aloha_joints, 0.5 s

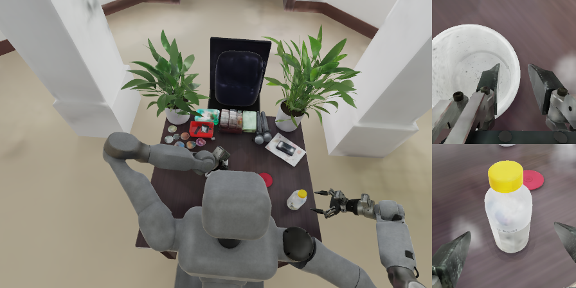R joints -147 27 100 95 51 14 -79, 262 -413 138, 28 77 -57, 94 -34 0, 88. L joints -45 -53 94 -120 -120 20 -35, 446 16 69, 40 -34 -85, -65 -76 0, 31. Camera -155 40 1245, 53 3 -85, 8 -100 1
[-0.784, -0.925, 1.645, -2.087, -2.086, 0.349, -0.614, 0.35, -2.565, 0.470, 1.748, 1.663, 0.898, 0.243, -1.379, 0.99]

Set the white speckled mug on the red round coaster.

[-0.778, -0.930, 1.646, -2.079, -2.083, 0.346, -0.610, 0.00, -2.565, 0.470, 1.748, 1.663, 0.898, 0.243, -1.379, 1.00]
